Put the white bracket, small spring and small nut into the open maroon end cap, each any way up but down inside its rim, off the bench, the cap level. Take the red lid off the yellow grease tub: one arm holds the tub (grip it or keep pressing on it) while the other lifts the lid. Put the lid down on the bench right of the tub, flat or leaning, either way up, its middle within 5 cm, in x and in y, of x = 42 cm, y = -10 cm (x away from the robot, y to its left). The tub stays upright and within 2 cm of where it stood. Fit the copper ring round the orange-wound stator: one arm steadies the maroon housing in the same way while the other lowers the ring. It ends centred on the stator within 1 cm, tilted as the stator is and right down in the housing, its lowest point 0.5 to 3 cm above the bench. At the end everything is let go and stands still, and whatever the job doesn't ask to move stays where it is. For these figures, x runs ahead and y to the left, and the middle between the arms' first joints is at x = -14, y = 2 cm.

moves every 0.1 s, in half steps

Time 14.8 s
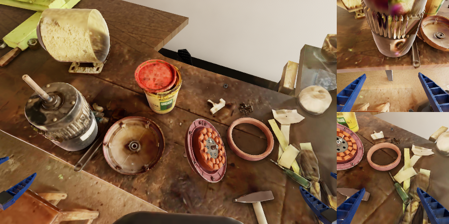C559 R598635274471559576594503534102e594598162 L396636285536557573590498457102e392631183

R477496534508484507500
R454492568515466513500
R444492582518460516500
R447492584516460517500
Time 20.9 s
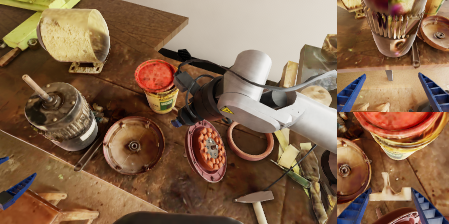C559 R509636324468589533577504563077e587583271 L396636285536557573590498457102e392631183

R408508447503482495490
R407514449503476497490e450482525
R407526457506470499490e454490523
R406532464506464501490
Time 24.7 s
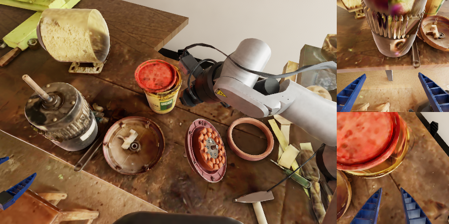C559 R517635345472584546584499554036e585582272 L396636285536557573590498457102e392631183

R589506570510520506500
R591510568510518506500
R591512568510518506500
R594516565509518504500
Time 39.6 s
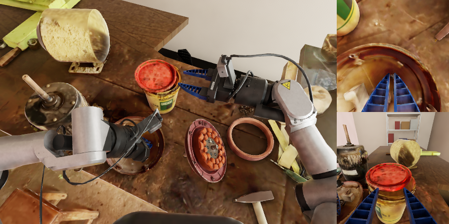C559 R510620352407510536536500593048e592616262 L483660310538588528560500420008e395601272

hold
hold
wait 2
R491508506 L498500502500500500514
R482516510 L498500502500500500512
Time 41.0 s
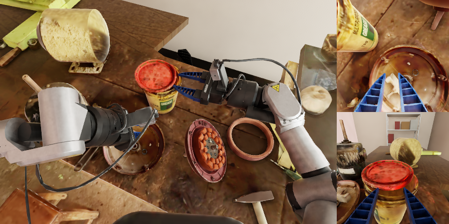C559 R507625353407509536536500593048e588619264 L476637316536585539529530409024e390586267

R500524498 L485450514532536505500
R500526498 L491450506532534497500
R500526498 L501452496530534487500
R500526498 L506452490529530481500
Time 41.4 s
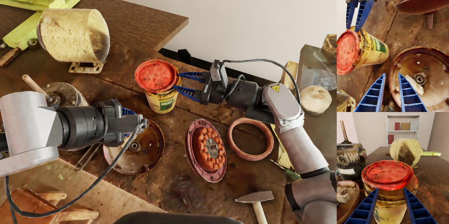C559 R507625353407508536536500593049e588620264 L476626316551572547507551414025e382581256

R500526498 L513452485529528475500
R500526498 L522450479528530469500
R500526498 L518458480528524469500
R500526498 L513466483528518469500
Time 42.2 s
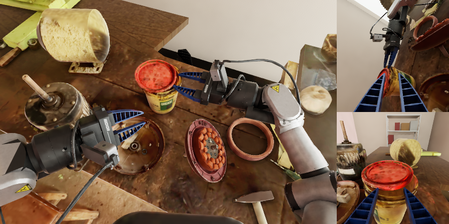C559 R507625353407508536536500593049e588620264 L483609310584518551514584448025e375576236

R500526498 L492504500545482472500
R500526498 L488514501545478472500
R500526498 L489520496537480473500
R500526498 L491514498538482475500e502640516
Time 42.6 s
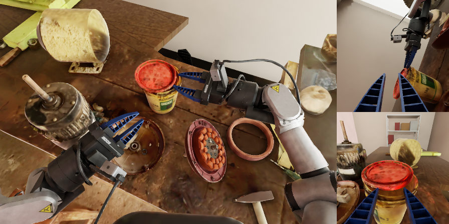C559 R507625353407508536536500593049e588620264 L481609310576481563536592483025e374593242

R500526498 L492518508531480485500e510630506
R500526498 L488516519526476490500
R500526498 L490516529518476500500
R500526498 L492522539510474508500
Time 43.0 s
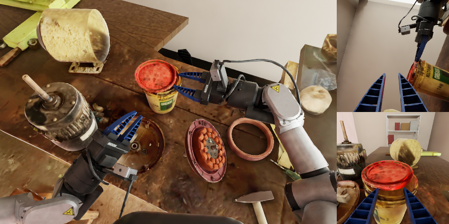C559 R507625353407508536536500593049e588620264 L478612315563467570539592507025e377613244

R500526498 L492520549502472516500
R500526498 L492522557495470522500
R500526498 L493516563490470527500
R500526498 L496518566483470533500
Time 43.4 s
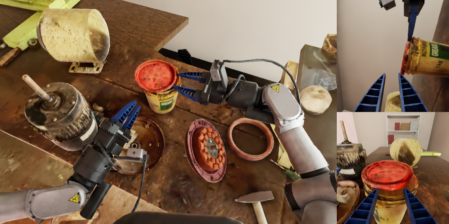C559 R507625353407508536536500593049e588620264 L475619329549484586518598508025e380618249

R500526498 L498514566483470533500
R500526498 L500514566484470530500e547512565
R500526498 L504504536491484516500e531514538
R500526498 L506492509
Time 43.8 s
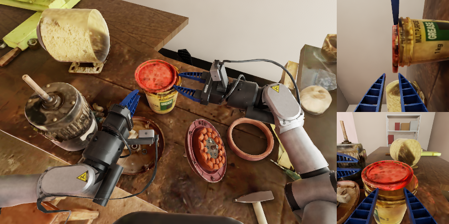C559 R507625353407508536536500593049e588620264 L475622339536500593500600500025e387618259

R500526498 L502496500
R500526498
R500526498
R500526498
R500526498
R500526498
R500526498
R500526498
R500526498
R500526498
R500526498
R500526498 L495502515500486500500
R500526498 L492506528500470500500
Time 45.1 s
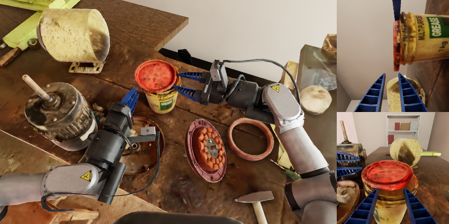C559 R507625353407508536536500593049e588620264 L474621341528500596500600500025e391621261

R500526498 L494510530500468498500
R500526498 L496508530500468498500
R500526498 L493508532500468500500
R500526498 L494506530500468500500
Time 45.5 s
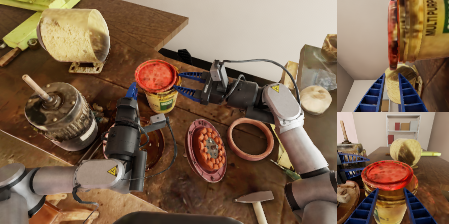C559 R507625353407508536536500593049e588620264 L472623347503500600500600500025e405631268

R500526498 L495506532500474500500
R500526498 L499504531500482500500e554526511
R500526498 L495502534500488502500e533520501
R500526498 L495504534
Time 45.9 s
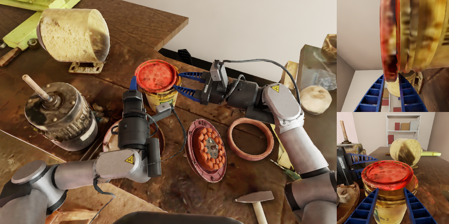C559 R507625353407508536536500593049e588620264 L471624354492500600500600500025e415635271

R500526498 L496502530
R500526498 L497500525
R500526498 L498500519
R500526498 L497500515
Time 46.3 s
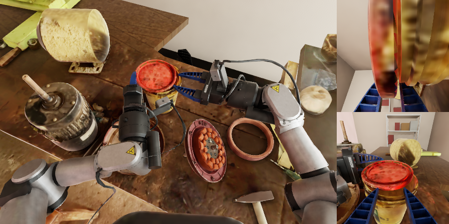C559 R507625353407508536536500593049e588620264 L471624359492500600500600500025e415634272

R500526498 L498500509500500500475
R500526498 L499500504500500500475
R500526498 L498500502500500500483
R500526498 L498500502500500500483
R500526498 L498500502502500500483
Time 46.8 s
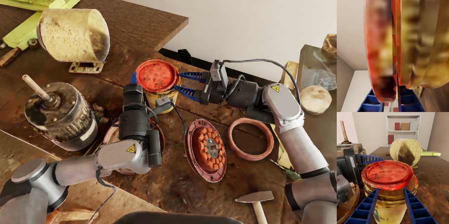C559 R507625354407508536536500593049e588620264 L471624359492500600500600500018e415634272

R500526498
R498526498
R498526498
R500526498
R500526498497500495500
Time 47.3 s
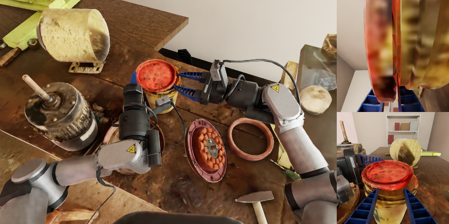C559 R507625354407507536536500593049e588620264 L471624359492500600500600500018e415634272

R500526498497500495500
R500526498
R500526498
R500526498
R500526498
R500526498
R500526498
R500526498
R500526498 L500496500
R500526498 L500492500
R500526498 L500490500
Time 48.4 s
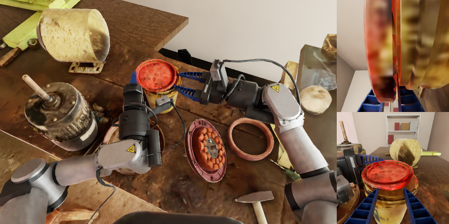C559 R507625354407507536536500593049e588620264 L471624360492500600500600500018e415634272

R500526498 L500488500
R500526498 L500484500
R499526496 L500482500
R499526496 L500480500
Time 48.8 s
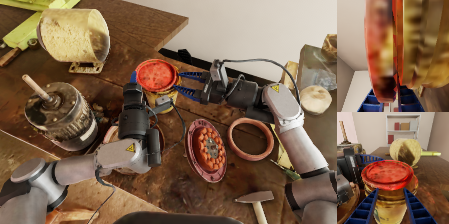C559 R507625354407508536536500593049e588620264 L471623360492501600499600499018e415633273

R500526498 L500476500
R500526498 L500478500
R500526498 L500480500
R500526498 L500484500
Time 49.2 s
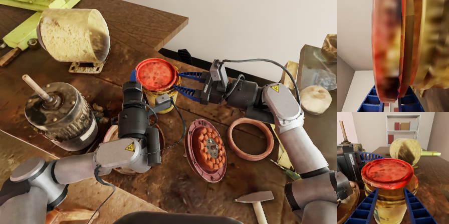C559 R506625354407508536536500593049e588620264 L471621360492500600499600500018e415633273

R500526498 L500490500
R500526498 L500496500
R500526498
R500526498
R500526498
R500526498
R500526498
R500526498
R500526498
R500526498
R500526498 L500492500
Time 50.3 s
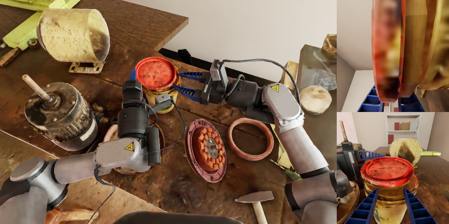C559 R506625354407508536536500593049e588620264 L471620360492500600500600500018e416632273

R500526498 L500484500
R500522498 L500478500
R500520498 L500478498
R500512498 L502480498
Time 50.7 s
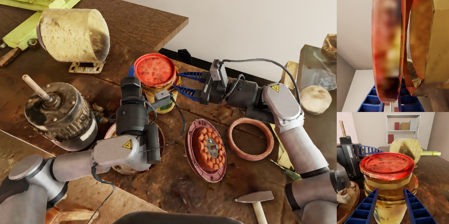C559 R506625354407508536536500593049e588619264 L470616360491500600500600500018e416631274

R500502498 L504480499
R503492495 L504480501498500500490e511502504
R505480497 L507478503496502501490e513502503
R525476490 L521476510491504506490
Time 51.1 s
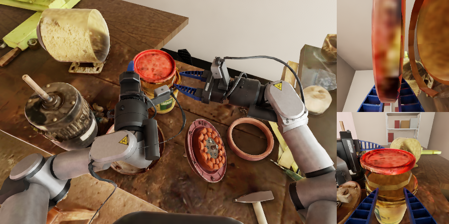C559 R508622353407510536536501593049e590617263 L471612360491502600498600498018e418629276

R544478484 L531470518487508513490
R564486482492510493493 L546468521481510515490
R571488480483516489493 L554472521477510515490
R575490477482520484493 L571486507479512509490
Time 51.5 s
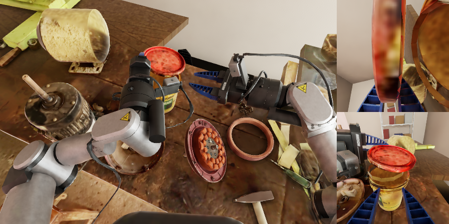C559 R521619349411518542544507590042e600611256 L480607364497517599487598483018e425621282

R578494481480522482500 L579502495480512504490
R575500477478522482494 L587520487478512503490
R573502480478524482495 L588522482478510501490
R569508477478522482500e531442454 L590526480480512500490
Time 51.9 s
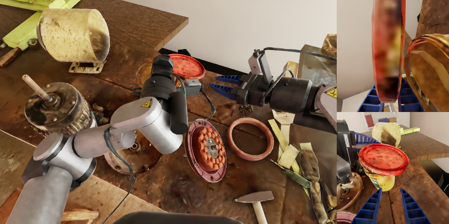C559 R537618345422535552560516579036e610597245 L497611362504532594483593469018e438617285

R568510475478522482500e523446458 L590524480480512500490
R564512474478522482500 L584530483478510501490
R562516474478522482500 L582530484480510502490
R557522473478522482500 L562546492479510507490
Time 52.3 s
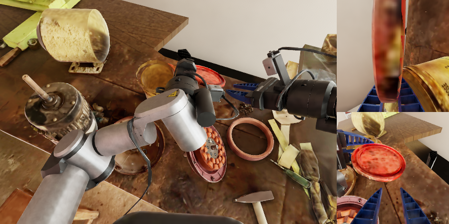C559 R548620341435551556573520566035e613587238 L512617359509545589480588457018e449614285

R557524471478522482500 L546558502479510509490
R557522471478520482500 L523572511480506511490e511480504
R557522473478522482500 L513580513483506514490e505480505
R557520473478522484500 L500576516489502513490
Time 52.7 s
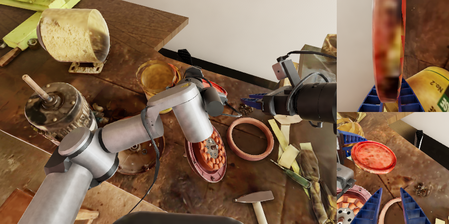C559 R562626334454570555586521546035e614578233 L518632361509559580470578445018e453612285

R557520471478522484500 L502574510492502508490
R557520473478522482500 L506574501495502505490
R556520473478522482500 L503570497e493518495
R556520475478522484500 L503554495e492508500
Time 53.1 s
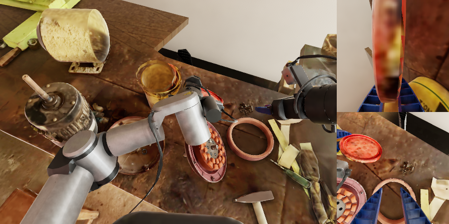C559 R575630328472583548595516527035e613576233 L518646362508562578468576443018e453615284

R556520475479522486500 L498538498
R552528474479522486500 L500528500
R547536473479520486500 L500524500
R539550471479520486500 L499520496
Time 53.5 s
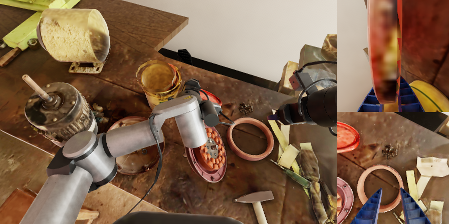C559 R585637322489592537599509509035e613576235 L518649362508561579468577444018e452616284

R536558469480520486500 L501516496
R529566465479518488500 L503512495e495488505
R529570463479518488500 L503512495e495486505
R516544478488510492500 L501510496
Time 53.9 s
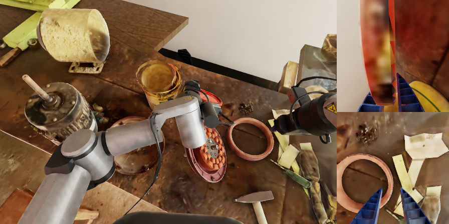C559 R592649315501597525600501495035e613579238 L518650362508561579468576444018e452614285

R503516493 L501510496
L503510495
L503510495
L503510495
L503508495
L503508495
L503508495
L503508495
L503508495
L501506496
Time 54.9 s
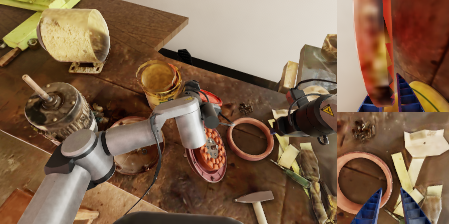C559 R592650315502597524600500494035e612580239 L518650362508561579468576444018e452614285

L502506498
L502504498
L502504498
L502504498
L502504498
L502504498
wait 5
R498520502 L500500500500500500508
R499542504
R498544500 L500500500500500500514
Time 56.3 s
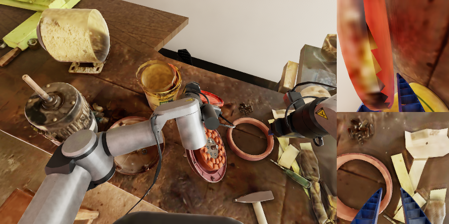C559 R592655316502597525600500494035e613581239 L518652361508562578467575443021e452615285

R498536498 L497494505502500500512
R496528501 L497494505502500500506
R496526499 L497492505e495484505
R498514498500498500464 L498464498500500500500e496466509
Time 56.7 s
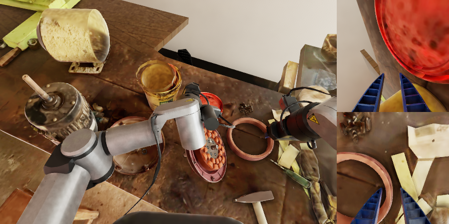C559 R592660316502597524600500494028e613583240 L518652360508563577467575442030e452613285

R498504498500498500464 L497430495498500502500
R498500500500500500479 L498420490496498499500
R500500500500500500488e498488500 L497426486495494495500
R500500500500500500488e498486498 L494438481490486490500
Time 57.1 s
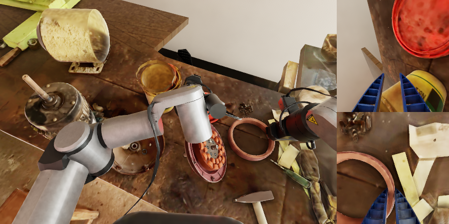C559 R592661316502597524600499494012e612582240 L517640357506568573470571437030e452605287

R500500500500500500488 L492446475486480485500
L493452471483476479506
L495458468480476476506e503454503
R500480500 L493460469478474476506e497450505
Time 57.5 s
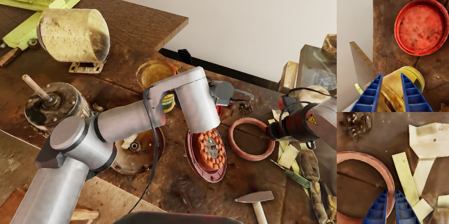C559 R592660316502597524600499494012e612581240 L516633349506578562492563423035e454599287

R500460500 L484456473481472480500
R499444504 L489458470480474476505
R498442509 L491460469478474476500
R498440511 L489460470478472476505e488454501
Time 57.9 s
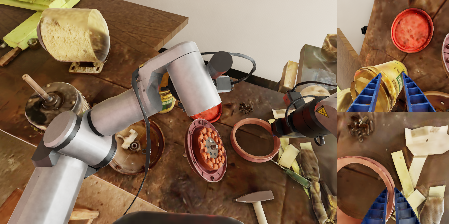C559 R592652315502597522600499494012e612579239 L514626341508587549518547414041e454593287

R498440509 L493460469478472476500e482452502
R498460509 L490470490492484490500
R498482509 L496484501
R499492504 L498492502
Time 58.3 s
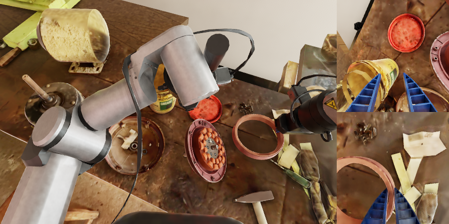C559 R592647315502597523600499494012e612578239 L513623338510589544529539413043e453588287

R499492504 L498492502
R499492504 L497492503
R497492505 L497492503
R497492505 L498494502
R499494504 L498494502
R499494504 L498494502
R499494504 L498494502
R497494505 L498494502
R497494503 L498494502
R498496502 L500496502
R498496502
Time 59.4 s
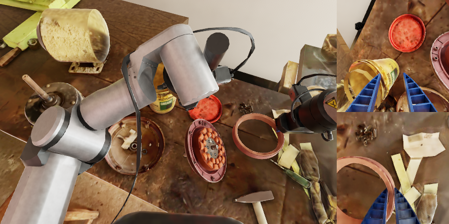C559 R592646316502597524600499494012e612577239 L513622339510589544529540413043e453588287

R498496502
hold
R498498502
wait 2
R484498491501500514490 L496498482486488493500
R470496484504498528490 L492494465475476487500
R471494480505500530490 L493490459470472484500
R472498477502502528490 L497490458468472485500e491464496
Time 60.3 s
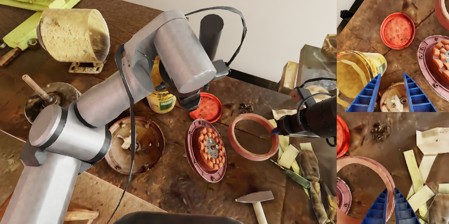C559 R585645313483595526598519496012e613575233 L512621331513595528547520414043e453585287

R469498478502502528490 L489490461470470486500
R467498479502502528490 L488490464471470488500
R460496476501502531490 L489490461468470487500
R453496474499502531490 L487490462470470486500
